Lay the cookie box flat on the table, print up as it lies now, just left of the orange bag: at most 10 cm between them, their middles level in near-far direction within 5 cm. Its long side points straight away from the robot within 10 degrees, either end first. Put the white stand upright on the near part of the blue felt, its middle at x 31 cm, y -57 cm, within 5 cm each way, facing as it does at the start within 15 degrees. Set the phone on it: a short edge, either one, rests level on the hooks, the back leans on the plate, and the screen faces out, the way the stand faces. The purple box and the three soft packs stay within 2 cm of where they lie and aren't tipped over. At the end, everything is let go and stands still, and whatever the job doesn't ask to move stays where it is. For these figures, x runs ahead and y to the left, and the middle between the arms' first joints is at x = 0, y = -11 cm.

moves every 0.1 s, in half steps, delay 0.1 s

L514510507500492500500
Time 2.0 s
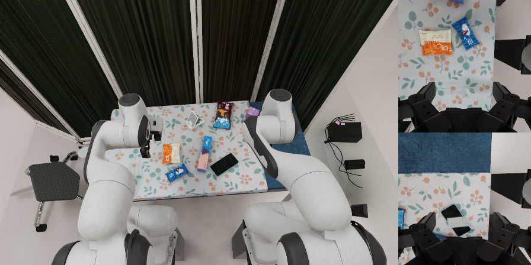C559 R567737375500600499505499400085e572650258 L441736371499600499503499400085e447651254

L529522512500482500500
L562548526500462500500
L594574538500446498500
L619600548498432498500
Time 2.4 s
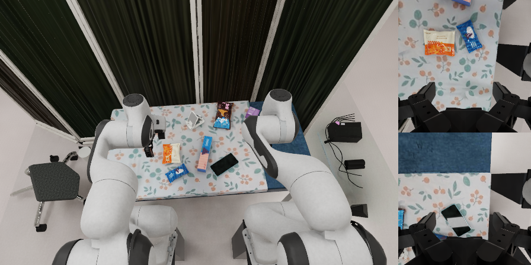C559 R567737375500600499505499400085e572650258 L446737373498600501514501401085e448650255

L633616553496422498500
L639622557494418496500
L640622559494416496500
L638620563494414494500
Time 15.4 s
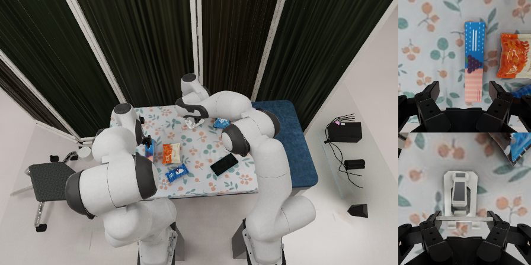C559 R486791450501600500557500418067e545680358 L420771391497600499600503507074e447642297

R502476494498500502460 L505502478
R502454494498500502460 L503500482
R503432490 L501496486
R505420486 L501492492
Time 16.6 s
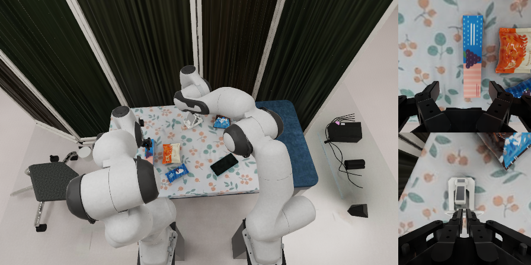C559 R486778452501600502557501418004e546676355 L420772387499600500600501506074e448642294

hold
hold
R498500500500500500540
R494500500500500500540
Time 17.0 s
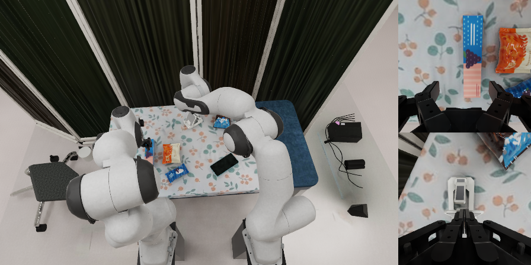C559 R486779452501600502557501418002e546676355 L420772387499600500600501507074e448642294

R490500499498500502540
R486502497498498502540
R484502497496498502540
R482502497496498502540
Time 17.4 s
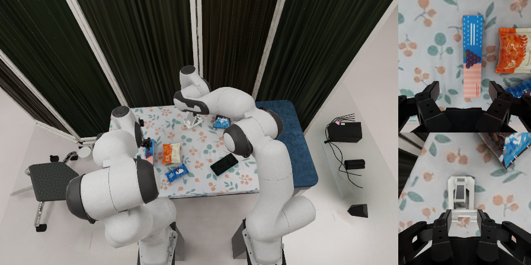C559 R486778452501600502558501418045e546676355 L420772387499600500600501507074e448642294

R484504499496500502534
R486504501496500502521
R488518503498500502509
R488532503
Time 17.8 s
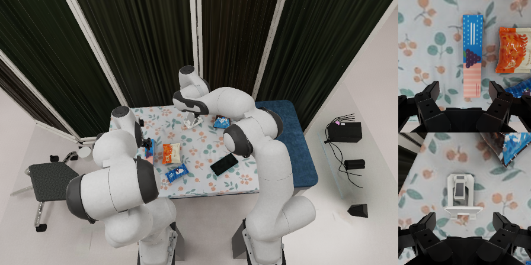C559 R485778451501600501558500419085e546676355 L420772387499600499600501507074e448642294

R488546503
R488554505
R488546507
R489542507
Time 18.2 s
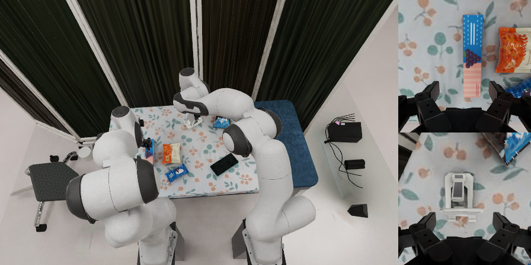C559 R485783450501600500558499419085e545678356 L420772387499600499600501507074e448642294

R489534509
R491530509
R491526509
R493526510
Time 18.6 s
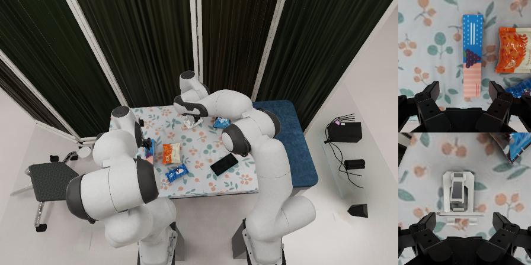C559 R485787450500600499558499419085e545680357 L420772387499600499600501507074e448642294

R493526508
R495528508
R495524508
R497520508
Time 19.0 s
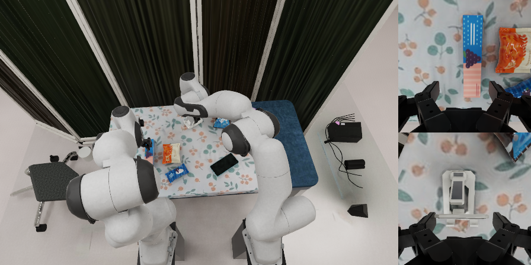C559 R484790450500600499558499419085e545681358 L420771387499600499600501507074e448642294

R497514508
R497510508
R497508508
R497508508
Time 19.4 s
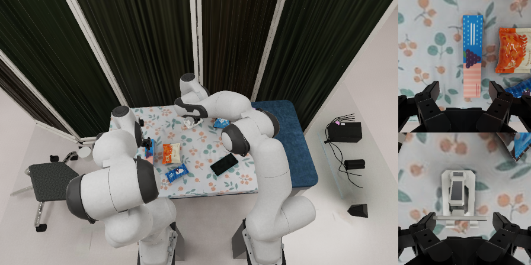C559 R484791450500600499558499419085e544681358 L420771387499600499600501507074e448642294

R498508506
R498508504
R498504502
hold
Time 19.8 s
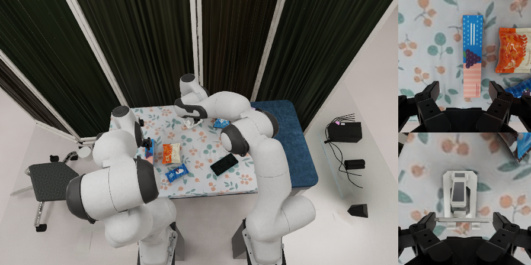C559 R484792450500600500558500419085e544682358 L420771387499600499600501507074e448642294

hold
R500498504
hold
hold
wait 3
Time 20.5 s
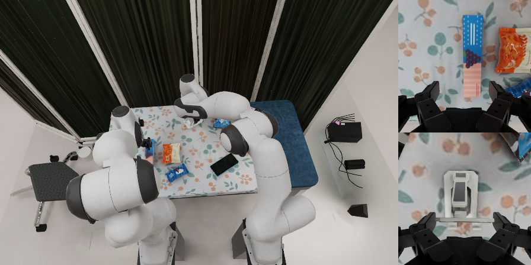C559 R484792451500600501558501419085e544682358 L420771387499600499600501507074e448642294

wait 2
R502502498498502500460
R500500498498502500460
R500500498498502500460
R500498498498502500460
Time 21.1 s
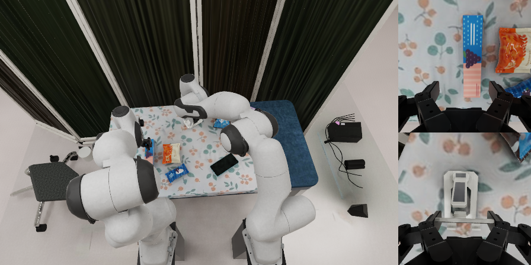C559 R484792451500600501558500419068e544682358 L420771387499600499600501507074e448642294

R500500498498500500460
R500500498500500500460
R500500498500500500460
hold
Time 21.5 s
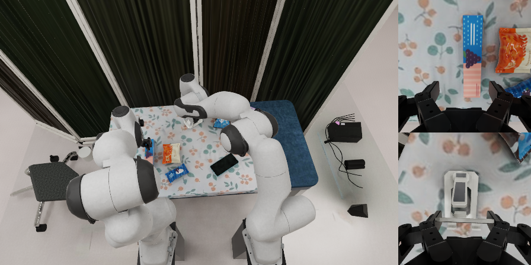C559 R484792451500600500558500419067e544682358 L420771387499600499600501507074e448642294

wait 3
R500486498
R500474498
R500452498
R500430498
R502412496
R502402494
R505422490
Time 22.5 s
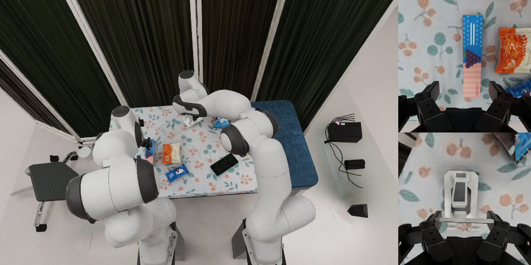C559 R483786452501600500558500419067e544681358 L421772387499600499600501507074e448642294

R505448488
R505472488
R503486488
R503490488
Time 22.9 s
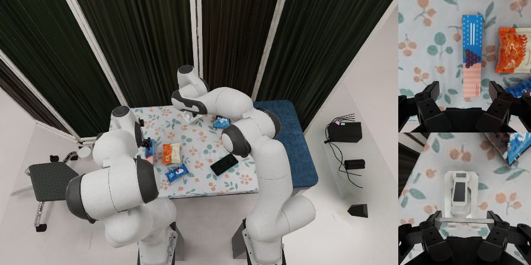C559 R484779452501600501558500419067e544678356 L421772387499600499600501507074e448642294

R503490488
R503490488
R503490490
R501492492
R500494494
